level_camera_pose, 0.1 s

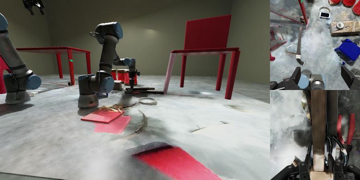R -33 263 1330, 1 98 -20, -22 -19 -96, 44. L -813 -395 1104, 5 93 37, 99 0 -11, 88. Camera 312, 0 21 98, 100 -1 0
R492566583501598480478481404044 L297401526505593537599500489088

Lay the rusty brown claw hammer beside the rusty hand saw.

R492569582501598480478480404044
